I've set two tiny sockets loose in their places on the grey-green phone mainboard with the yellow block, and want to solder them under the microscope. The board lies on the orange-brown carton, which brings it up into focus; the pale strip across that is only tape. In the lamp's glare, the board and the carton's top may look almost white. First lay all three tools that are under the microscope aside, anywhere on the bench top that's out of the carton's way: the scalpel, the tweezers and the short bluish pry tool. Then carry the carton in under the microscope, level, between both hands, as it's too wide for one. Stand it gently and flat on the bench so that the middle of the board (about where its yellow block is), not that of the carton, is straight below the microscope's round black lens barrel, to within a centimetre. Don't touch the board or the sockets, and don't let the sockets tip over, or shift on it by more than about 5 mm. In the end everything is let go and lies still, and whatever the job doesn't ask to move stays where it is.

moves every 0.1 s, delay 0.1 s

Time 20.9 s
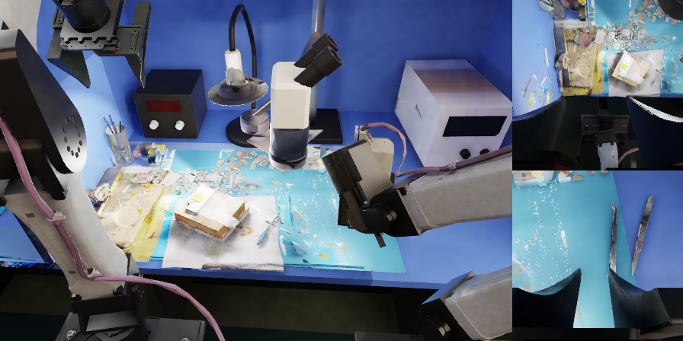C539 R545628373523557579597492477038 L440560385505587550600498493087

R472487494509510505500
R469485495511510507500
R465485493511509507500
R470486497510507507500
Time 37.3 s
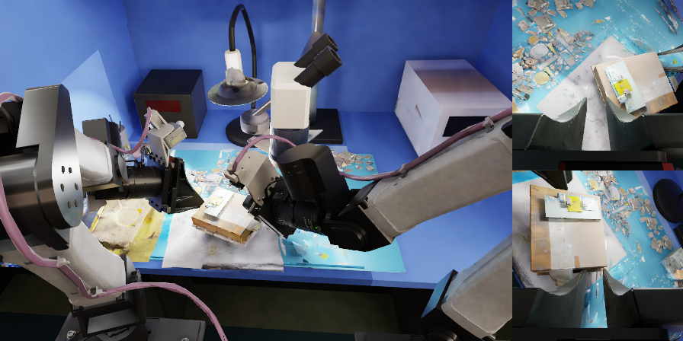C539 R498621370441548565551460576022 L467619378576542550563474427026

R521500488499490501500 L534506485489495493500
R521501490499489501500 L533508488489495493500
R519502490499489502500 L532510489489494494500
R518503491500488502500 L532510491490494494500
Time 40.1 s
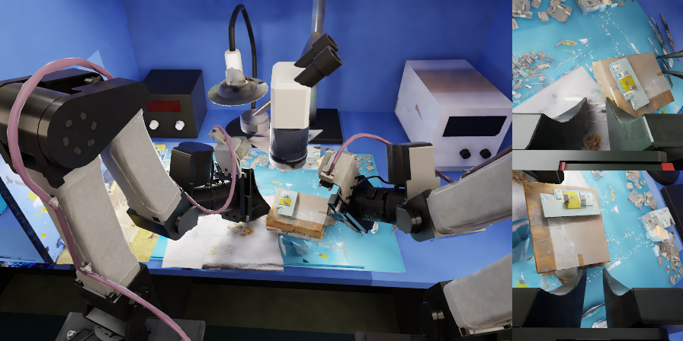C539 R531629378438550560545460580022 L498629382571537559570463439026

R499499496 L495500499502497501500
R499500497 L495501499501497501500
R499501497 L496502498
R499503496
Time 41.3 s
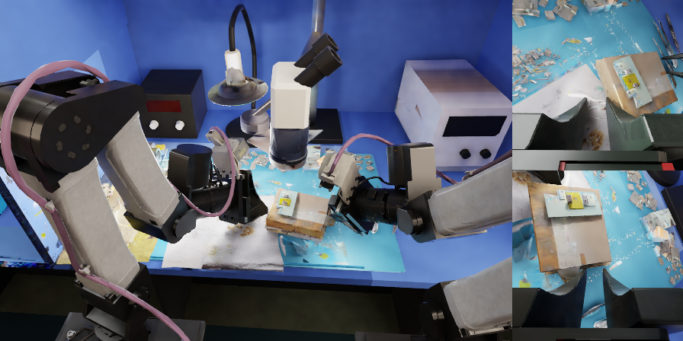C539 R531628377437549560545460580022 L496629382569538562573465441026

hold
R503500500 L498500503501498501500
R507500501 L495500506501496501500
R510496500 L492495506501496501500
R511491500 L489490505501497501500
R513483500 L485483497
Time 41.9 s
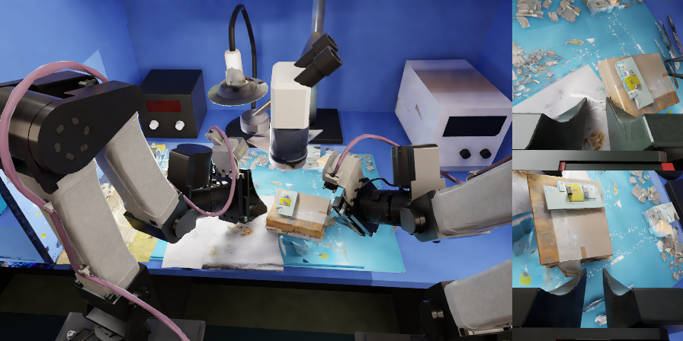C539 R533629376438551559545462581022 L496629382567538563574466442026

R514478502504499501500 L482479492
R515470506506498501500 L481476486
R515465509507498501500 L483476482
R513464510508497500500 L485478482502503499500
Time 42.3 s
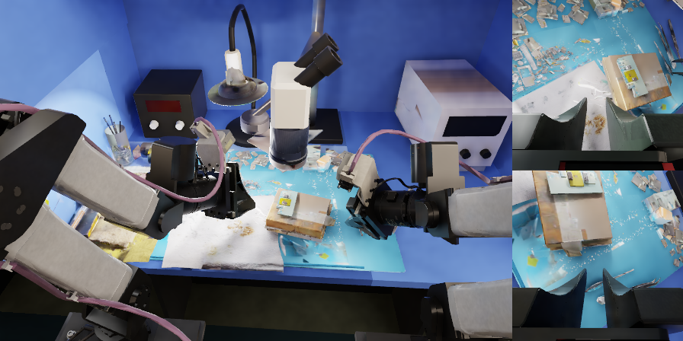C539 R538628372438553558546465581022 L490623380564539566577467445026

R511466509508497500500 L487480483502503499500
R506474510507497500500 L493490489501503500500
R503480511507497500500 L498495494501504499500
R501485510505498500500 L500502497499503500500
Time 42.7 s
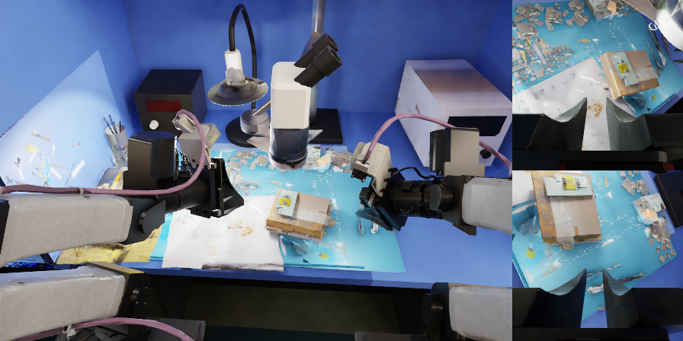C539 R542621372437552559546463581022 L485616375564537567577468444026

R501487508504499500500 L500503497498502500500
R502487509504500500500 L500503497
R502487509504500500500 L500503497
R502490507 L500501498
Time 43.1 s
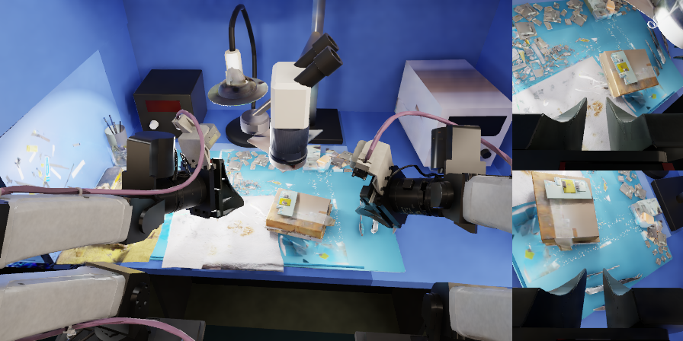C539 R542620373437550559545461581022 L485616374565537566576468444026

R501495504
R500498502
hold
hold
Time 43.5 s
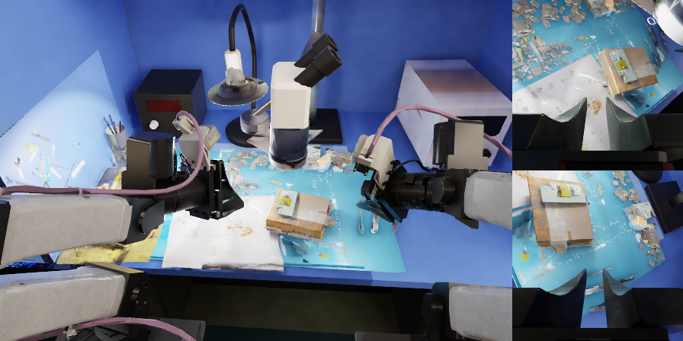C539 R542618374437549560544460580022 L485616374566538565575467443026

hold
hold
R500500501500500500528 L500499501500500500524
R500500501500500500528 L500499501500500500524
R500500500500500500516 L500499501500500500514
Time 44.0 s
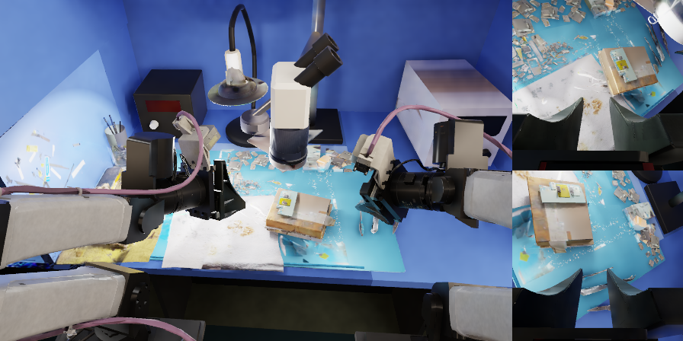C539 R542618374437549560544460580041 L485616373566538565575467443043

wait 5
L501499501
L501498501
L501498501
L501498501
L501498502
L500498501
L500498501
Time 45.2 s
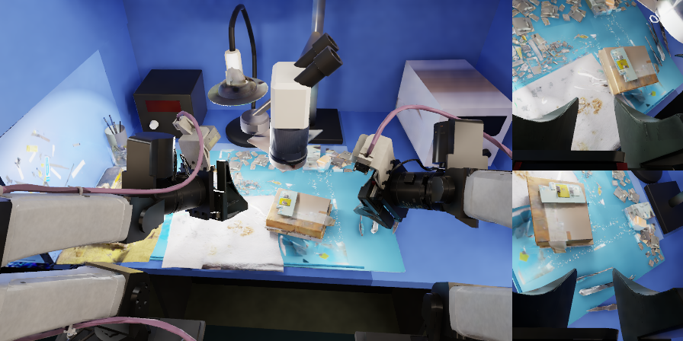C539 R542618374437549560544460580050 L485617374566538565575467443050

L500498501
hold
hold
hold
hold
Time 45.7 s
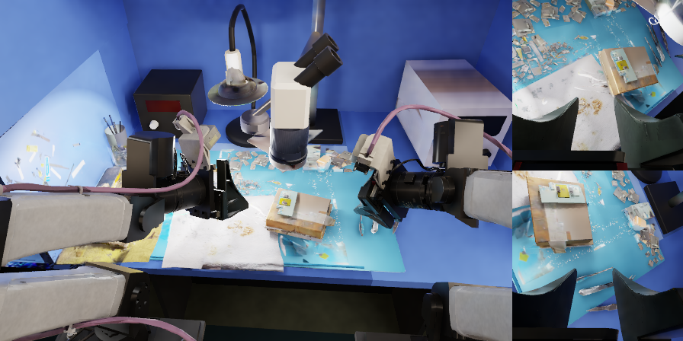C539 R543618374437549560544460580050 L485616374566538565575467443050

hold
hold
hold
hold
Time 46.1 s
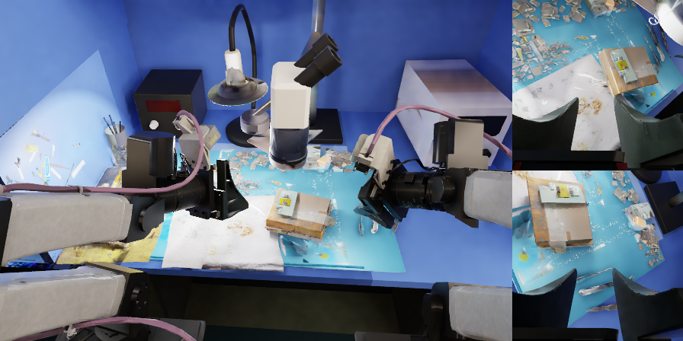C539 R543618374437549560544460580050 L485616374566538565575467443050

hold
hold
hold
hold
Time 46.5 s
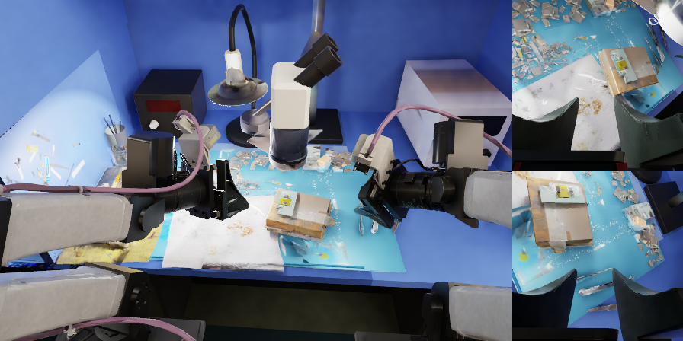C539 R543617374437549560544460580050 L485616374566538565575467443050

hold
hold
hold
hold
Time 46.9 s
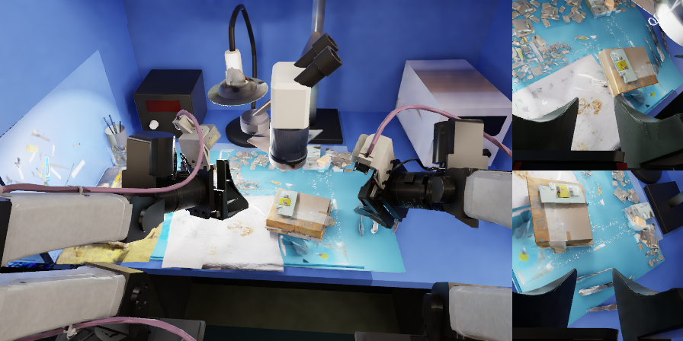C539 R543617374437549560544460580050 L485616374566538565575467443050

done
